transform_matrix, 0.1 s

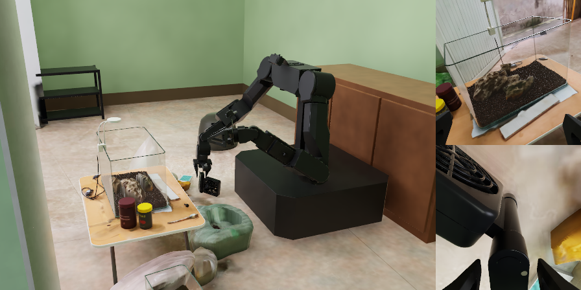R 333 -393 -181, 7 -4 -100, 99 -15 7, 48. L 470 185 249, 92 -37 -14, -39 -90 -21, 99. Camera 988 1687 800, -32 -88 -34, -94 34 0
right matrix: 0.156 0.985 0.067 0.333 0.987 -0.154 -0.042 -0.393 -0.031 0.073 -0.997 -0.181; gripper: 0.048
left matrix: 0.047 -0.392 0.919 0.470 -0.248 -0.896 -0.369 0.185 0.968 -0.211 -0.139 0.249; gripper: 0.099

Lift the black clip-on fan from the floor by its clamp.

right matrix: 0.153 0.986 0.067 0.333 0.988 -0.151 -0.039 -0.389 -0.028 0.072 -0.997 -0.183; gripper: 0.047
left matrix: 0.047 -0.391 0.919 0.471 -0.248 -0.896 -0.368 0.186 0.968 -0.211 -0.139 0.249
